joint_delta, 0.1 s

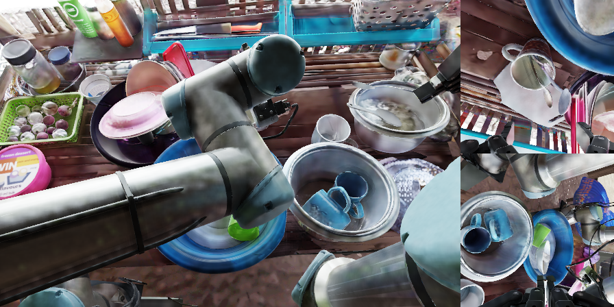R joints 53 -87 82 -42 -67 -64, 399 -312 389, -25 69 -68, -19 65 73, 6. L joints 31 -88 109 -117 -54 -86, 507 18 255, 55 22 -80, -47 88 -8, 76. Camera 66 -17 768, 46 6 -89, 8 -100 -3

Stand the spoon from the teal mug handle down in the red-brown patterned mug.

R507560409572490333494 L500500500500500500499
